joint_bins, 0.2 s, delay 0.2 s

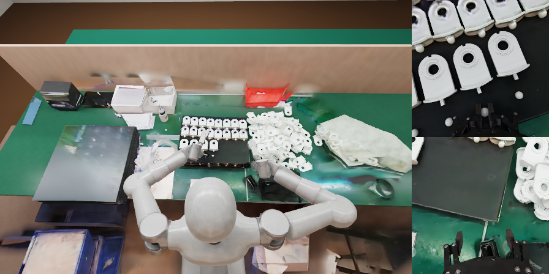R joints 72 73 -90 -122 117 33 -47, 418 -234 162, 49 11 -86, 20 -98 -1, 70. L joints -65 26 79 -85 -118 44 59, 513 48 120, 39 -14 -91, -33 -94 0, 11. Camera -81 14 1349, 51 1 -86, -3 -100 -2

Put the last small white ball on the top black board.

128 128 128 128 128 128 128 253 128 128 128 128 128 128 126 78
